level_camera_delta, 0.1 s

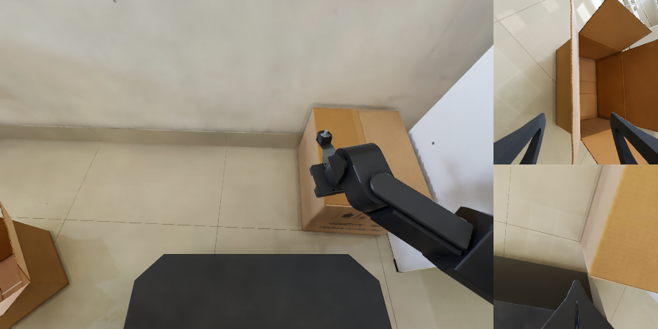R 190 501 226, -4 99 16, 98 1 21, 0. L -608 558 -126, -71 71 5, -53 -58 62, 69. Base. Camera 863, 0 87 50, 100 0 0

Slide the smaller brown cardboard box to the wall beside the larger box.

R500500500500500500500 L485503502505503508501 B500500500
